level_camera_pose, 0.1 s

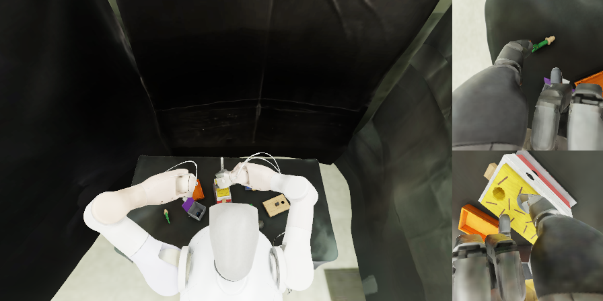R -25 1236 601, -8 88 46, 99 4 10, 23, tips -44 -80 198, -41 -110 196, -22 -78 97, -3 -80 91, 16 -85 80. L -268 1107 468, -77 63 7, 58 65 49, 44, tips -48 71 197, -46 125 198, -25 78 97, -3 80 93, 15 86 83. Camera 1352, -1 83 56, 100 1 0
R494809400492588546599504510023t500500500i500500500m500500500r500500500l500500500 L433777367423563507558565549044t500500500i500500500m500500500r500500500l500500500

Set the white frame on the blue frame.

R493809400493587550599500515026 L433777367423563507558565549046
